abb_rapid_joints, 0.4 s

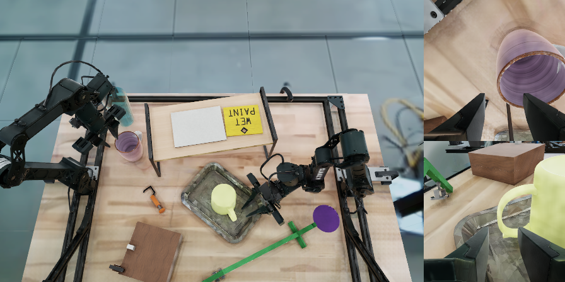R joints 2 117 17 80 -29 -2, -87 -97 58, -49 83 -27, 87 48 -11, 24. L joints 60 68 53 -79 14 -84, 119 345 150, -18 -19 -96, 82 -57 -4, 31. Camera -312 4 1072, 43 1 -91, 1 -100 -1
T_ROB_R: MoveAbsJ [1.8,116.5,16.9,80.4,-29.1,-2.5], vmax, fine, tool0;
T_ROB_R: g_MoveTo 24.5;
T_ROB_L: MoveAbsJ [60.1,68.5,52.8,-78.7,13.8,-84.1], vmax, fine, tool0;
T_ROB_L: g_MoveTo 31.5;

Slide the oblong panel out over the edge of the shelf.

T_ROB_R: MoveAbsJ [0.9,115.6,16.2,79.9,-30.2,-3.3], vmax, fine, tool0;
T_ROB_R: g_MoveTo 25.6;
T_ROB_L: g_MoveTo 32.9;
